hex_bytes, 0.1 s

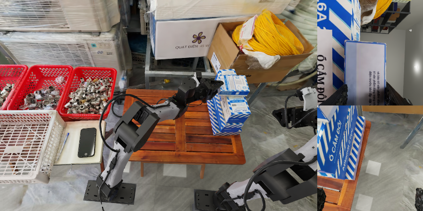R 497 584 343, -13 75 64, 98 2 17, 93. L 286 629 502, 92 -1 39, -3 -100 5, 33. Camera 867, 2 85 53, 100 -2 0

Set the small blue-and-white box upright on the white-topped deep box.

800800800800800800010800800800800800800B80
